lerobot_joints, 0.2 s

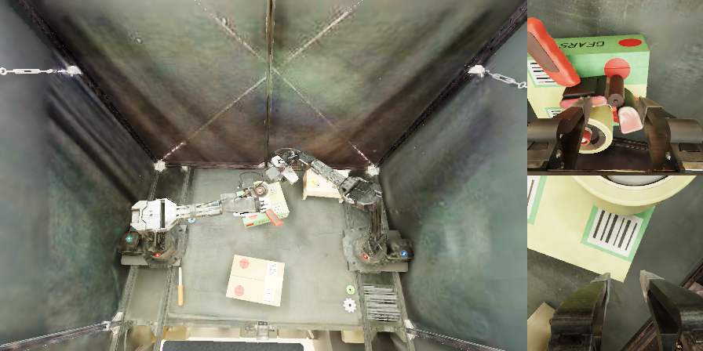R joints -45 28 -15 21 72 -91, 305 -57 113, -19 30 -94, 77 64 5, 29. L joints 11 13 -5 13 81 -95, 126 57 179, 23 3 -97, -23 97 -3, 49. Camera -175 8 1137, 44 0 -90, 2 -100 1
{"right_j1.pos": -45.2, "right_j2.pos": 28.4, "right_j3.pos": -15.4, "right_j4.pos": 21.4, "right_j5.pos": 72.5, "right_j6.pos": -91.0, "right_grip.pos": 52, "left_j1.pos": 11.0, "left_j2.pos": 13.0, "left_j3.pos": -5.3, "left_j4.pos": 13.0, "left_j5.pos": 80.8, "left_j6.pos": -94.6, "left_grip.pos": 90}

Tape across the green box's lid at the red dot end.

{"right_j1.pos": -46.9, "right_j2.pos": 23.7, "right_j3.pos": -9.5, "right_j4.pos": 22.5, "right_j5.pos": 65.9, "right_j6.pos": -82.7, "right_grip.pos": 25, "left_j1.pos": 15.2, "left_j2.pos": 15.7, "left_j3.pos": -10.9, "left_j4.pos": 10.3, "left_j5.pos": 83.2, "left_j6.pos": -93.6, "left_grip.pos": 80}
